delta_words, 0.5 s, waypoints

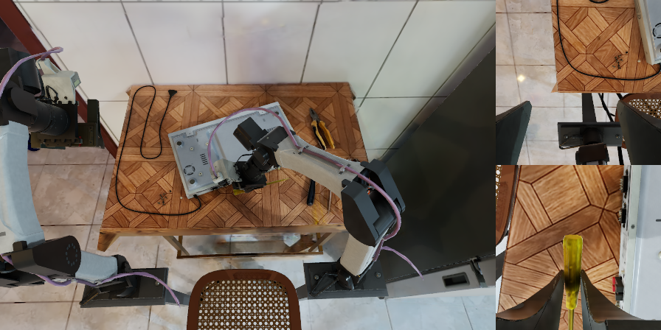R 5 771 334, -48 86 -16, -31 0 95, 16. L -379 553 352, -2 88 47, 100 1 3, 87. Camera 856, 1 88 47, 100 -1 0

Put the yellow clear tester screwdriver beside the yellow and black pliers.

R right 78 up 1 away 71 cw 21 close 15 L right 100 down 110 away 48 tipaway 5 ccw 2 tipright 21
